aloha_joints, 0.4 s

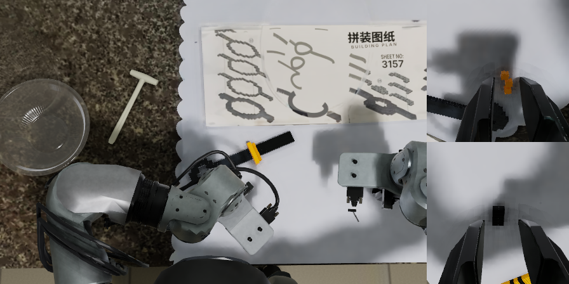R joints -82 -90 76 -16 20 36 69, 242 -253 32, -1 1 -100, 99 -13 -1, 28. L joints -101 33 -86 -28 -10 60 -73, 205 7 16, -2 1 -100, -71 70 2, 22. Camera 106 12 867, 23 1 -97, 2 -100 0
[-1.766, 0.574, -1.504, -0.483, -0.182, 1.053, -1.278, 0.27, -1.424, -1.571, 1.333, -0.278, 0.346, 0.620, 1.210, 0.34]

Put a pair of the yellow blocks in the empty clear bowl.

[-1.764, 0.573, -1.504, -0.485, -0.178, 1.053, -1.278, 0.20, -1.424, -1.571, 1.333, -0.278, 0.346, 0.620, 1.210, 0.34]
